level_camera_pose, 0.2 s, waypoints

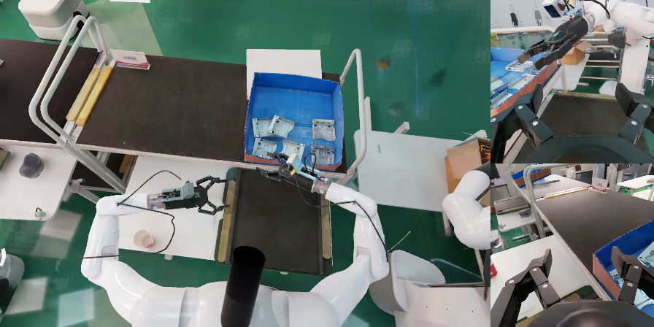R 88 912 473, -82 23 52, 54 3 84, 80. L -47 895 324, 98 9 16, 16 7 -99, 95. Camera 1343, 2 89 45, 100 -2 0
R522728368418523552554503584080 L488724331598509516516507401095

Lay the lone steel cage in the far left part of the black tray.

R529730382428529563566504575072
